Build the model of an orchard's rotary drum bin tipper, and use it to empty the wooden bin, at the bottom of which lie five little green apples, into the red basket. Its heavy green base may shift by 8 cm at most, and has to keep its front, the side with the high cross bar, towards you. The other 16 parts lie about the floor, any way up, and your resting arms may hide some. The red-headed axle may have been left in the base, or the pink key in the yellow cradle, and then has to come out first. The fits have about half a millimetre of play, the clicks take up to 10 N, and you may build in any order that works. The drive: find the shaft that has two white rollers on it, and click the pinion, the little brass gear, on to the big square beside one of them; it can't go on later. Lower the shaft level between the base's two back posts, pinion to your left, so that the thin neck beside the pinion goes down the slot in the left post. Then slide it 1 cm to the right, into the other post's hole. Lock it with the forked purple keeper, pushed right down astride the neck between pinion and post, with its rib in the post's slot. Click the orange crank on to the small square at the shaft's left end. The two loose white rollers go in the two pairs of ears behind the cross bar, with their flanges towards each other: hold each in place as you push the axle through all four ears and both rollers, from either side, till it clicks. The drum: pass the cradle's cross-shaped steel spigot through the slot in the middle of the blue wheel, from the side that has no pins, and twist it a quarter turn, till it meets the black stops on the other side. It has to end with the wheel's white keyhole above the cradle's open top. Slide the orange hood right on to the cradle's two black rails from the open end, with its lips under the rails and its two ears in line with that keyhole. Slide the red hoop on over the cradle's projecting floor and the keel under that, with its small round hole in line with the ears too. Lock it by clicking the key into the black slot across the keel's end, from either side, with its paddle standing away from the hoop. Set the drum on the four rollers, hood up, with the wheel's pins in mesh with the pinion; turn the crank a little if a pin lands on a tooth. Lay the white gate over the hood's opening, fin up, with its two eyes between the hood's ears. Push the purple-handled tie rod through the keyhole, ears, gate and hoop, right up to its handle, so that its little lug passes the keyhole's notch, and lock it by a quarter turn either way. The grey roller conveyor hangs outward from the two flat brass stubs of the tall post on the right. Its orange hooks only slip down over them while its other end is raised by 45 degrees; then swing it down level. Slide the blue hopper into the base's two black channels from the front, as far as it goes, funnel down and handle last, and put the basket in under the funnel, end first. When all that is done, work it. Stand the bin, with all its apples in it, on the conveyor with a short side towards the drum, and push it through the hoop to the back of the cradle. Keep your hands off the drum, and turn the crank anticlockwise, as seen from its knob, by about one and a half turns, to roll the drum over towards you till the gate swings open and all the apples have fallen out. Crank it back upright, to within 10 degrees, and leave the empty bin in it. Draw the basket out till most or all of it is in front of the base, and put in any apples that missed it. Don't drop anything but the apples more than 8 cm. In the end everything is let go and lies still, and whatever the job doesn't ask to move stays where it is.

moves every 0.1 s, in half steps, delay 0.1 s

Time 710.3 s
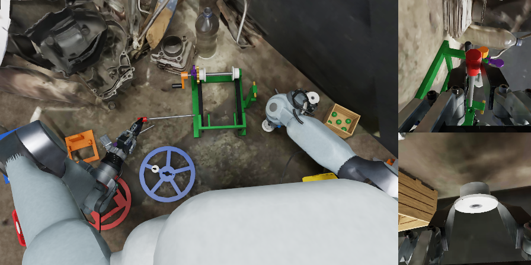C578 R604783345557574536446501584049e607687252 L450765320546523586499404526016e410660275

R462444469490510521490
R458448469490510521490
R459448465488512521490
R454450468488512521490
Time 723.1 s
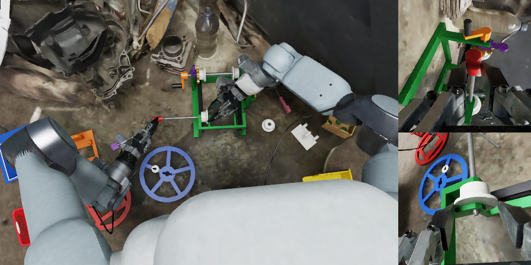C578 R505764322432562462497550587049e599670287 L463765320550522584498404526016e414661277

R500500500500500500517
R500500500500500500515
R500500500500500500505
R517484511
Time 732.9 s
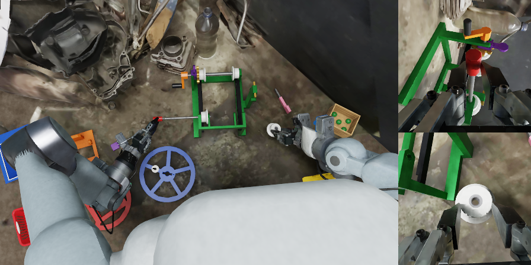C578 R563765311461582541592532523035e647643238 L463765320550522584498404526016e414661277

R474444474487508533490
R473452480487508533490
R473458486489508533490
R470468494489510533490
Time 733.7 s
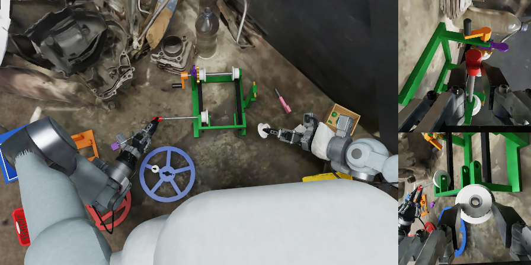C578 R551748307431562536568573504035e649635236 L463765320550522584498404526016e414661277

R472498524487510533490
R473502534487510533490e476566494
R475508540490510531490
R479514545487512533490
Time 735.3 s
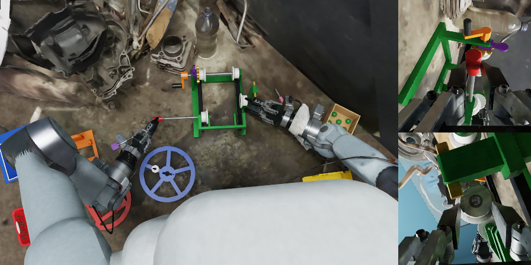C578 R537759335412512545501597475035e621678249 L463765320550522584498404526016e414661277

R484516497e492498527
R486516495
R488514495
R488514497
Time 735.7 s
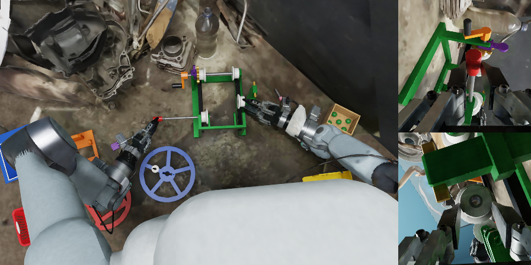C578 R535761335412512545500597475035e619678253 L463765320550522584498404526016e414661277

R488512499
R490510497e493498519
R494506498e499494518
R496504496
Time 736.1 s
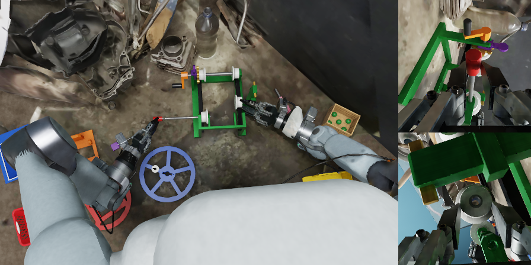C578 R533763335412512546500597475035e618679254 L463765320550522584498404526016e414661277

hold
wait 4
R500500500500498498490
R500500494
R501498488
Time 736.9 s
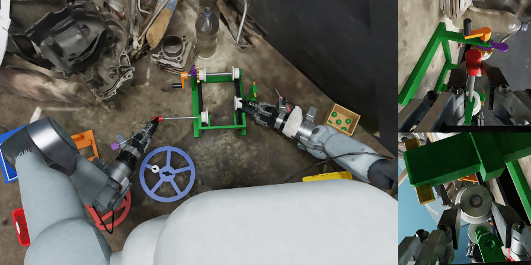C578 R533764335411513545501597475035e618678255 L463765320550522584498404526016e414661277

R497500488e505492508
R497502486e505492512
R497500488
R497498492
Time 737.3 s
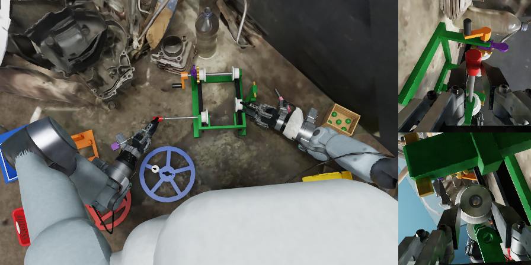C578 R533764333411513545501597475035e619677256 L463765320550522584498404526016e414661277

R497498492
R495500490
R493502487
R495502488e501494510
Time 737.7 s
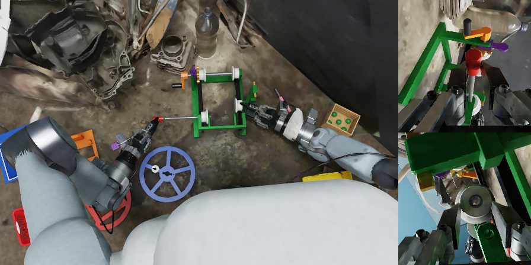C578 R533763332411513545501597475035e620676256 L463765320550522584498404526016e414661277

R497502488e503492512
R497502488
R497498492
R499498488
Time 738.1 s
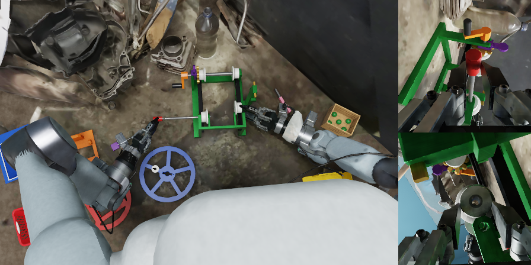C578 R532764330411513544502597475035e620675257 L463765320550522584498404526016e414661277

R501500484
R501502484
R501502482
R501502482
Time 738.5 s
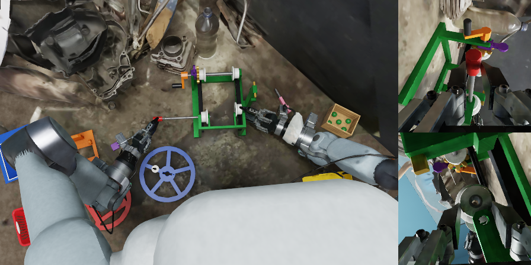C578 R533763328411513544501597475035e621675257 L463765320550522584498404526016e414661277

R501504484e504494506
R501504484e504494506
R501502482
R501500488
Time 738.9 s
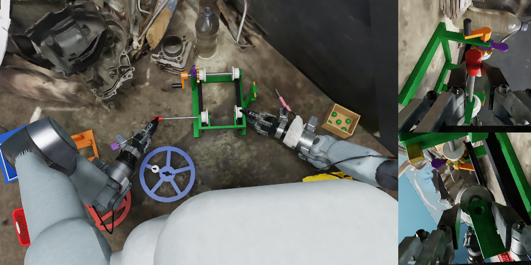C578 R533763326411513544501597475035e622674257 L463765320550522584498404526016e414661277

R501502488
R501502488
R501502488
R501502490
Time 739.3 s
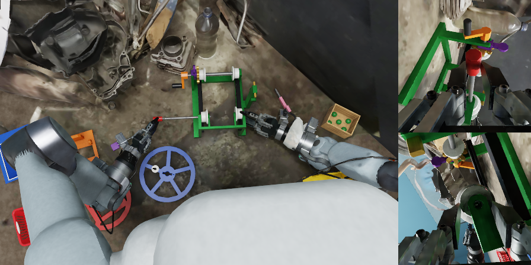C578 R533763325411513544501597475035e623674256 L463765320550522584498404526016e414661277

R501502492
R500502494
R500502494
R500502496
R500502496
R500502496
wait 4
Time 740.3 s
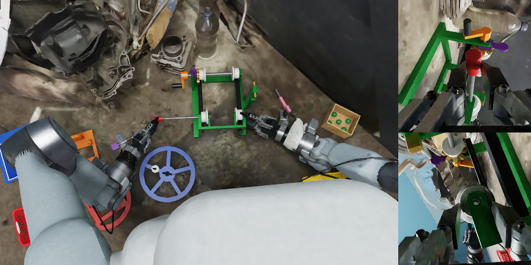C578 R533763324411513544501597475035e623673256 L463765320550522584498404526016e414661277

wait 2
L506500500
R500502500 L512500501
L518500499
L518500499
L518500499
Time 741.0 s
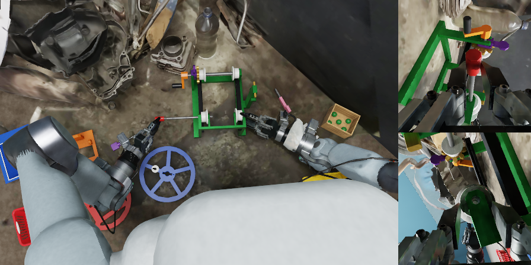C578 R533763323411513544501597475035e623673256 L465765320550522584499403526016e415662278

L518500501
L518500501
L518500499
L518500499
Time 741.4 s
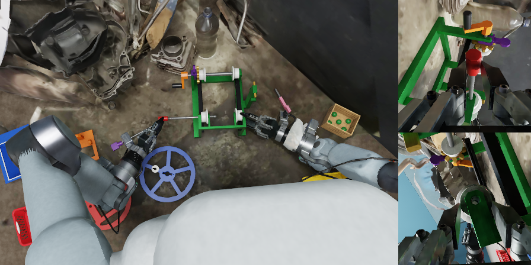C578 R533763323411513544501597475035e623673256 L468765321550522584499403526016e416662278

Re499496512 L518500499
Re499496514 L518500499
L518500499
L518500499
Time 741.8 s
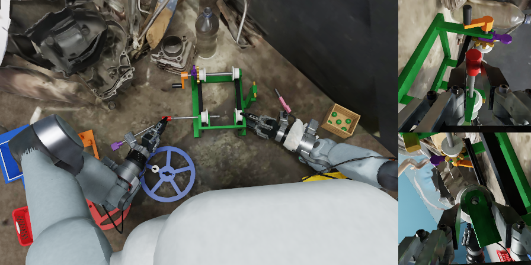C578 R533764323411513544501597475035e623673257 L471765321550522584499403526016e417662279

L516500499
L518500499
L518500499
L518500499
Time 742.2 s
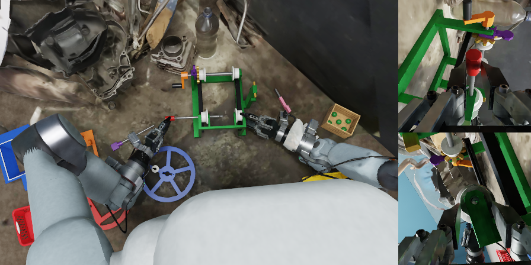C578 R533764323411513544501597475035e623673258 L474765321550522584499403526016e418663279

L518500499
L518502499
L518500499
L518500499
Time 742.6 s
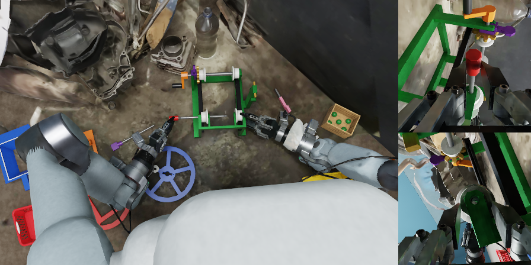C578 R533764323411513544501597475035e623673258 L477765321550522584499403526016e420663280

L518500499
Re499496512 L518500499
Re499496512 L516500499
L516500499
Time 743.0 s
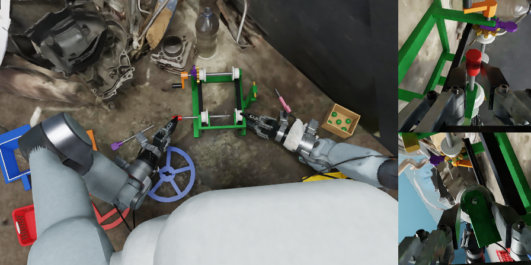C578 R533764323411513544501597474035e623673259 L480765321550522584499403526016e421664280

L514500499
L512500499
L510502499
L510502499
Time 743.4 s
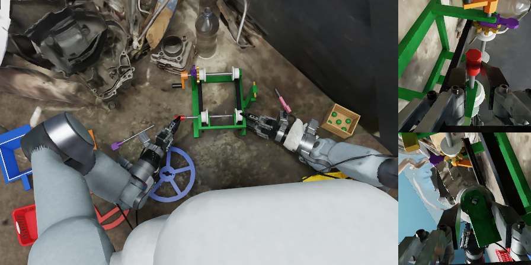C578 R533764323411513544502597475035e623672259 L482765321550522584499403526016e422664281

L510500499
L508500501
L510500499
L510500499
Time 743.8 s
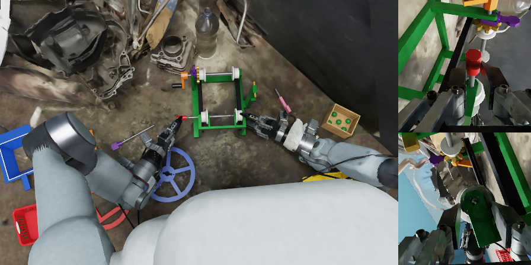C578 R533764323411513544502597475035e623672259 L484765321550522584499403526016e422664281

L510500499
L510500499
L510500499
Re497496510 L516502499e498502496
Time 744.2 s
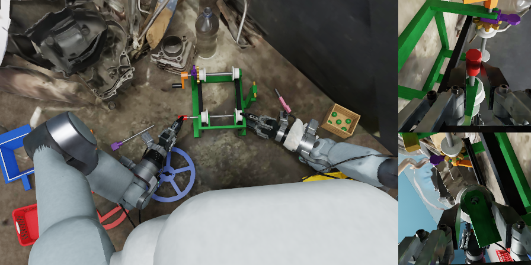C578 R533764323411513544501597475035e623672259 L485765321550522584499403526016e423665281

Re497496512 L516502499
L518500499
L518500499
L516502499
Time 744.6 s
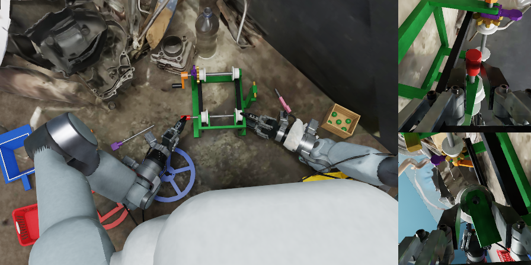C578 R533763323411512544501597475035e622672260 L488765322550522584499403526016e423665280

L512502499
L510502499
L510502499
L510502499
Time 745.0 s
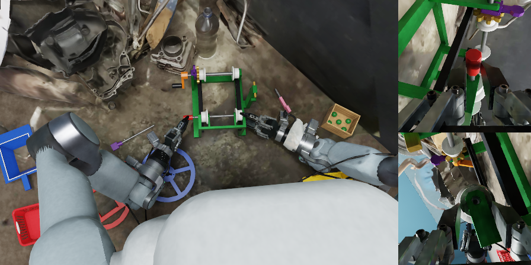C578 R533763323411512544501597475035e622672261 L489765322550522584499403526016e424666281

L512502499
L512502499
L512502499
L514502499
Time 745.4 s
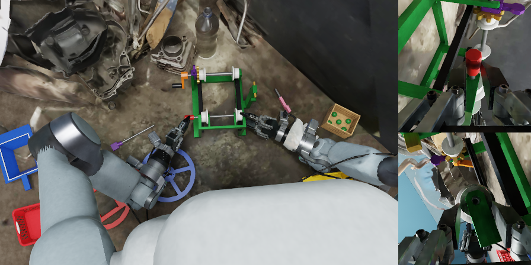C578 R533763323411513544501597475035e622672261 L490765322550522584499403526016e424666281

L514502499
L516502499
L514502499
L514502499
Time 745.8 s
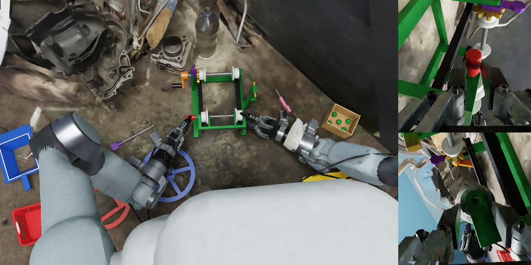C578 R533763323411513544501597475035e622672261 L491765322550521584499403526016e425666281

L516502499
L516502499
L514502499
Re497496510 L514500497
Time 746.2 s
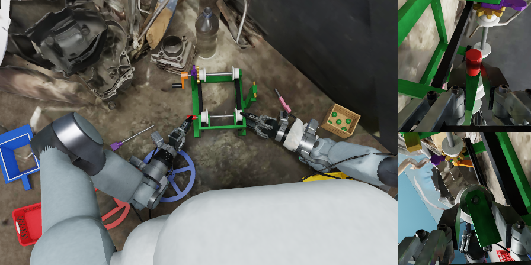C578 R533763323411513544501597475035e622672261 L492765322550521584499403526016e426666281

Re497496512 L518500495
L520500496
L519500493
L523500492e498504496
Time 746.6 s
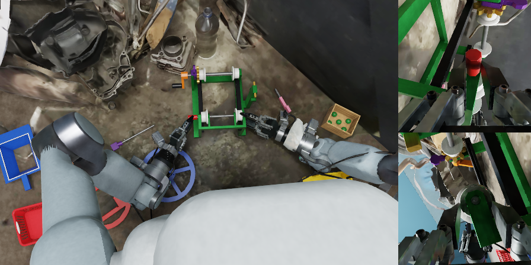C578 R533763323411513544501597475035e622671262 L493765322550522584499403526016e426667281

L525500490e498504494
L519498489
L519500491
L519500491
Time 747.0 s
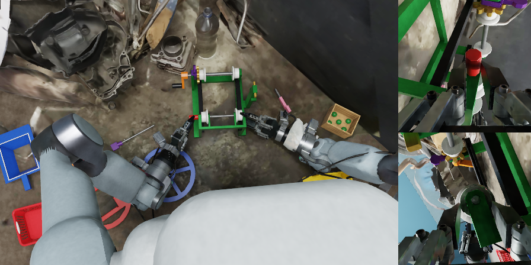C578 R533763323411513544501597475035e622671262 L494765322549522584499403525016e425667280

L519500489
L519500489
L519500491
L519500491
L519500489
R500500500500500500514 L510500495500502500490
R500500500500500500511 L500500500
R500500500500500500509 L502500498500500500518
L504500498500500500518
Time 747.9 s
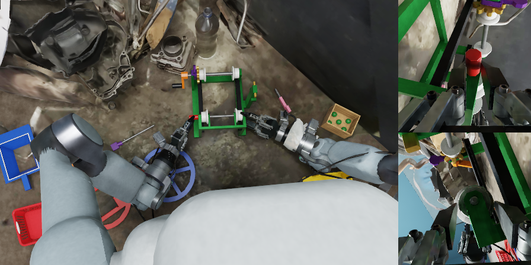C578 R533764323411513544502597475044e622671262 L494765322549522584499403525016e425667280

L502500498500500500515
L502500498500500500505
hold
hold
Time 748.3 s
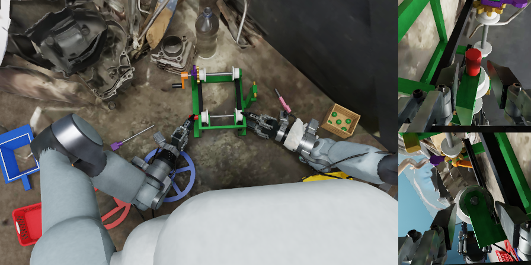C578 R533764323411513544502597475045e622671262 L494765322549522584500403525032e425667280

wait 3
L488496477
L475490456
L460490449492494497500
L455488455488488493500
R523496488 L450486470485478487500
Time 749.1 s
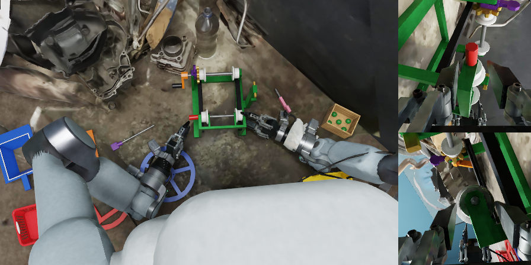C578 R533764323411513544501597475045e623671262 L489762314547523585497404527032e420666278

R546492475 L443486480481472485500
R565500469497502492500 L441486482479470484500e433482457
R567504467497502484500 L437486481479470484500e426478450
R565502469498504474500 L433488481479472482514
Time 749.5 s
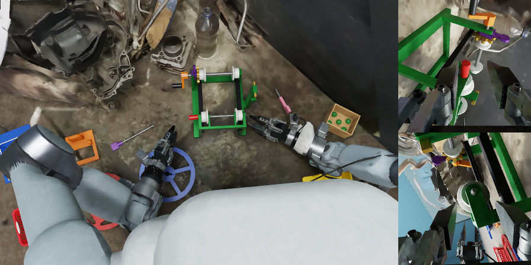C578 R542762319412516544505597474045e628666259 L476760310532530590482409537032e410663272

R563502469496506468500 L435488481481472483514
R559496468496506468508 L433490483483474487510
R556494472496504468508 L435490483483476487500e440470445
R556496472496504468506 L433492483483476487500e437466437
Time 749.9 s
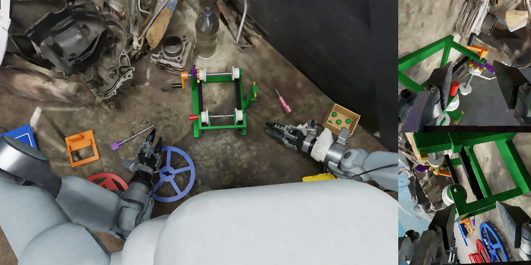C578 R557764313420538547527592471049e639652254 L462758306519540590465417544045e399658264

R558496472496506468500 L431492481483474485500
R558498470496506468500 L435494481483476487500
R558496470498504468500 L433494483485476489500
R558496472498506468500 L435494485487476487500e458460445
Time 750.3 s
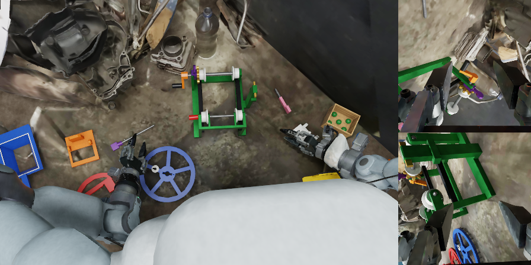C578 R570765307434557548547582468053e647638249 L448758302507550586450427546046e388650254

R560498472496506468500 L435494483487478487500e459458439
R558498470496506468500 L431496481485478487500
R562498473496506468500 L433498481485478487500
R560498470496506468500 L433496487487478489500
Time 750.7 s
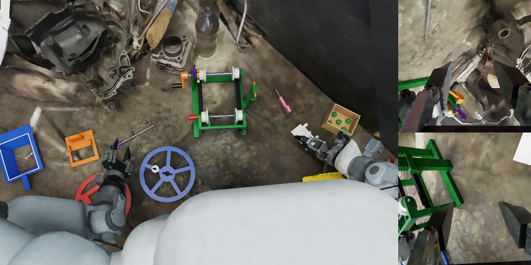C578 R584765302452573549565567464053e650627244 L434758298498559581436437544046e381642244

R562498475499506466500 L433498485487478489500
R560498472496504468500 L433496487489478489500
R560500470496506468500 L431498487489478489500
R564500473499506466500 L433500487487480489500e482456444
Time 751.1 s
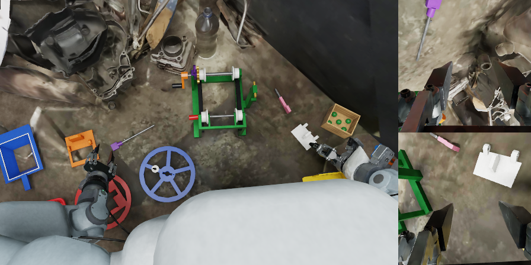C578 R595765296470582549577551461053e651621241 L421758294491567574426446540046e377633237

R560500470496506468500 L431500487487480489500e486456443
R565500467494506467500 L429500485487478489500
R567500469497506466500 L431502485489478489500
R567502469497506466500 L431502489489478491500
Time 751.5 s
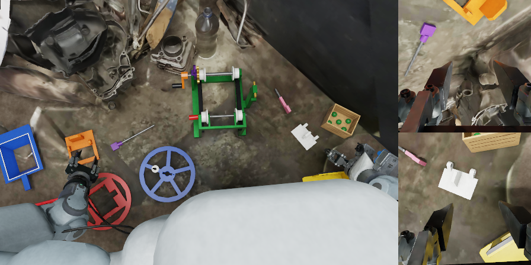C578 R611765291497588548586527457053e652619240 L406759289486576563415458532046e374624225

R563502467496506468500 L427504486487478491500
R561502466496506468500 L425504488487478491500
R563502465497506466500 L423506488489478491500
R563502467497506466500 L425508488489478491500
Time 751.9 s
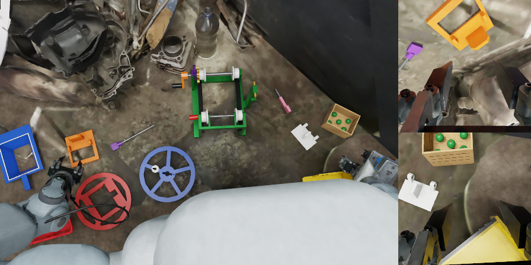C578 R625765285521586546588503453053e651621241 L393761285484584552408468521046e373618218

R565504467496508468500 L423508486487478491500
R569504469496508468500 L423508488487478491500
R571502467495506465500e494538498 L421510488487478491500
R569502467497506464500e492544493 L421514486485476491500
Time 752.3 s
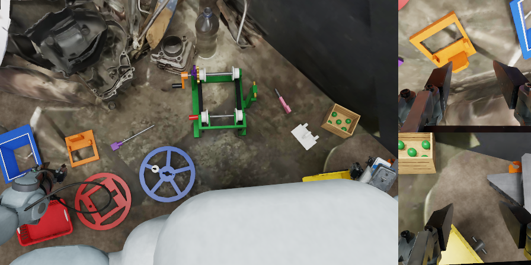C578 R638765279543580542584481449053e650627243 L379764281484590540403478509046e373615214

R569504465497506466500 L419514486485476491500
R569504467497506466500 L421514488487476489500
R575500470497508464500 L421518488485474489500
R544502479498506480500 L421520486483474491500
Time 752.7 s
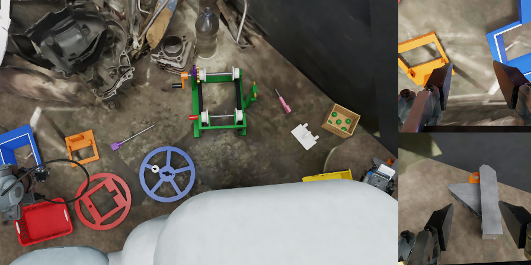C578 R651765273564567538574459447053e648636243 L366768277487596526401488494046e373615214

R517502491498502494500 L423522490485474491500
R508500497e503502482 L448512494492484495500
R506500496e504502480 L452512494492486497500
R508498495 L459518487489482491500
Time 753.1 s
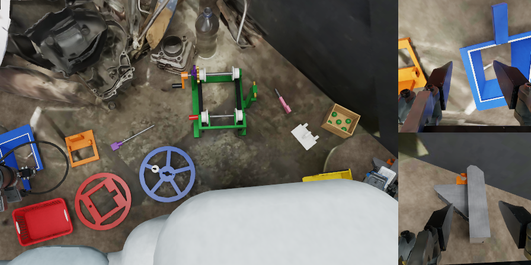C578 R654766272568564537572455447053e648639242 L355771275490598515402493480046e373618220

R506498496 L451518490488482493500
R506498496 L461510489492490499500e501518510
R504500496 L471510492494492500500e502518506
R504500498 L479512492494490496500
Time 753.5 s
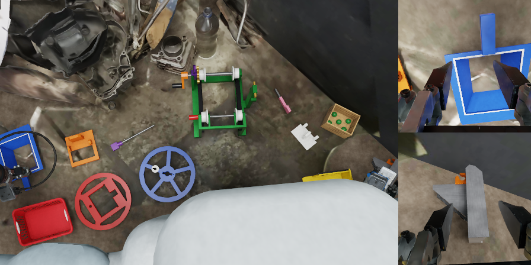C578 R655766272568564537571455447053e648639241 L349775273494600507404496471046e373622224

R506498498e501500484 L476510496494490496500
R506498496e501502482 L476506496494492498500
R506500494 L478506496496492498500
R504500496 L480508496496492498500
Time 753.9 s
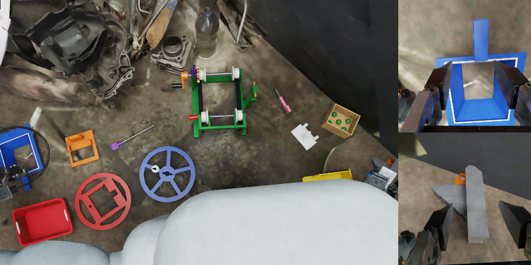C578 R655766272568564537571455446053e648639239 L346777272497600503406498465046e374625228

R504500498 L480508495496494498500
R504500498 L482506495496494500500
R504500498 L486502493
R504500496e501502490 L492500495
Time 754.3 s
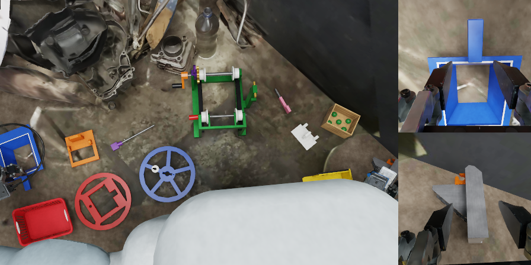C578 R655766272568563537571455446053e648639239 L343778272499600500408499461046e374627230

R502500496e501502490 L496500498
L496500498
L496500498
L496500498
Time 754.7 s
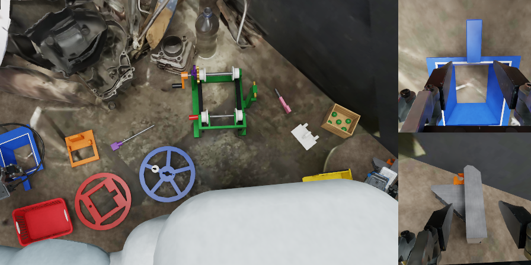C578 R655766271568563537571455446053e648639238 L343778271498600500408499461046e374627230

L496500498
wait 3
R517518507504496496500
R535534515508494495500
R545538515504496496500
